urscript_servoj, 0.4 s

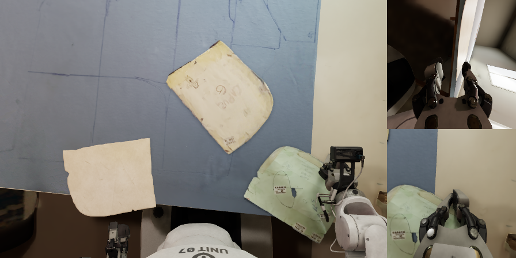R joints -138 -65 109 -128 -62 3 34, 251 -362 18, 66 -2 -75, 0 -100 3, 0. L joints 158 -89 -85 -96 -2 -48 9, 33 270 2, 91 15 -39, 39 6 92, 44. Camera 300 -2 865, 4 4 -100, 0 -100 -4
servoj([-2.4040, -1.1375, 1.8945, -2.2351, -1.0851, 0.0555, 0.6006]) # right
rq_move(255) # right
servoj([2.7583, -1.5524, -1.4853, -1.6818, -0.0363, -0.8388, 0.1633]) # left
rq_move(162) # left

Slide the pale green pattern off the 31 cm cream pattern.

servoj([-2.4312, -1.1396, 1.9272, -2.2819, -1.0703, 0.0555, 0.6343]) # right
rq_move(159) # left
